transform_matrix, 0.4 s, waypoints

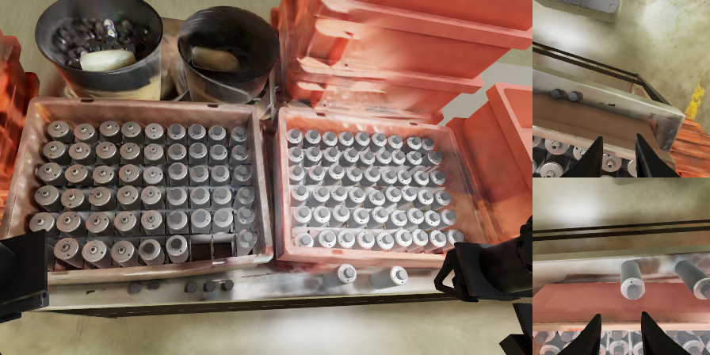R 397 -233 177, -7 1 -100, 16 99 0, 31. L 444 327 178, -22 -5 -98, -21 98 0, 25. Camera 392 141 602, 40 -24 -88, -14 -97 20
right matrix: -0.985 0.161 -0.066 0.397 0.160 0.987 0.007 -0.233 0.066 -0.004 -0.998 0.177; gripper: 0.031
left matrix: -0.954 -0.208 -0.215 0.444 -0.202 0.978 -0.048 0.327 0.221 -0.002 -0.975 0.178; gripper: 0.025

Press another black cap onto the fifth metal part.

done
